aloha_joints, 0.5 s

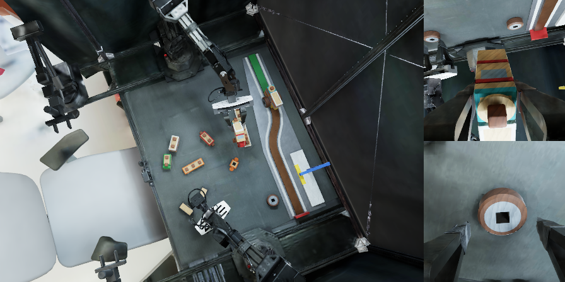R joints 28 -10 49 0 49 9, -115 -263 39, 0 0 -100, 94 34 0, 62. L joints 22 -9 29 -42 29 -118, 92 23 211, -6 -77 -63, 99 -15 8, 31. Camera -107 -197 1349, 8 18 -98, 93 -37 1
[0.380, -0.149, 0.506, -0.737, 0.500, -2.067, 0.50, 0.491, -0.170, 0.857, 0.005, 0.864, 0.157, 0.99]

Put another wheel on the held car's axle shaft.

[0.380, -0.148, 0.506, -0.737, 0.500, -2.067, 0.00, 0.490, -0.098, 0.894, 0.002, 0.751, 0.156, 1.00]
